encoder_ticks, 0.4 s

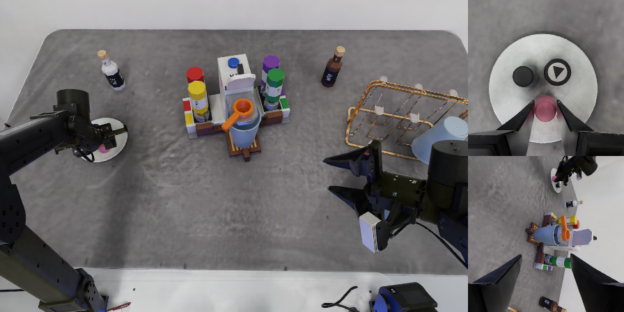R joints 7 43 45 -42 -39 -106, 217 -169 231, 48 70 -52, 49 28 83, 59. L joints 7 103 61 -24 -4 -11, 390 365 24, 36 12 -93, 34 -94 1, 29. Camera -1 -3 726, 46 2 -89, 2 -100 -1
2132,2539,2565,1574,1605,844,59,2133,3217,2737,1775,2006,1920,29

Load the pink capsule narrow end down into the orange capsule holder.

2299,2579,2538,1711,1657,481,51,2126,3161,2746,1723,2012,1914,0
